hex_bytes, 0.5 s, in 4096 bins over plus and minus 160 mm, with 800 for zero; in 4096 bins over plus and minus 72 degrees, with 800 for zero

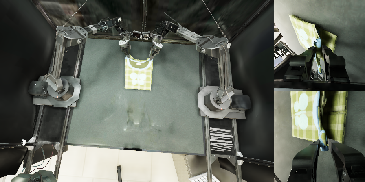R 95 902 491, -42 69 -59, 0 65 76, 13. L -47 905 506, 34 68 -65, 10 66 74, 11. Camera 968, 1 96 28, 100 -1 0

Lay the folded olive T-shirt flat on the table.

7E78AA82C81B7FC814CAC8268A082481D7FF7EFD8E
